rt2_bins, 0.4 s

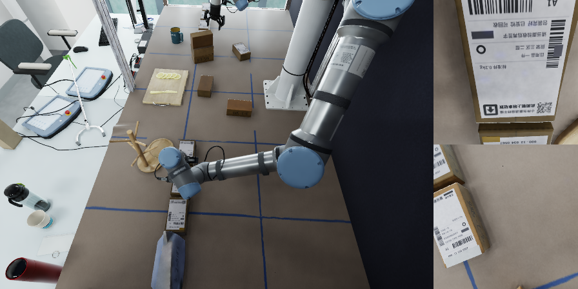R 475 -479 173, 8 -7 -99, -91 39 -10, 88. L 575 569 79, -1 -49 -87, 100 -1 0, 87. Camera 408 1111 1003, 1 -57 -82, -100 -3 1

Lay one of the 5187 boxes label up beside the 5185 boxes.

0 129 128 128 128 128 128 0 128 128 128 128 128 128 0
